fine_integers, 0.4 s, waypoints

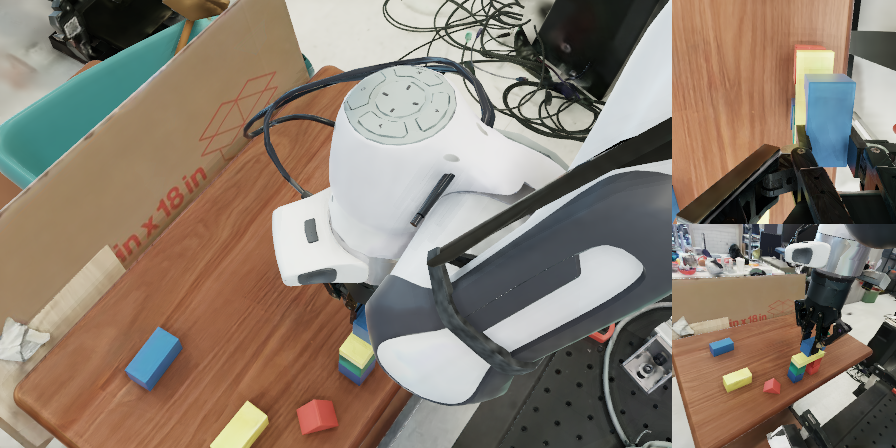R 459 61 113, 1 0 -100, -100 -7 -1, 29. Camera 291 331 836, 32 -40 -86, -78 -62 0
45909,6058,11251,-22865,21392,-116,2943

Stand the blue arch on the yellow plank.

46222,6206,9685,-22971,21340,-37,6
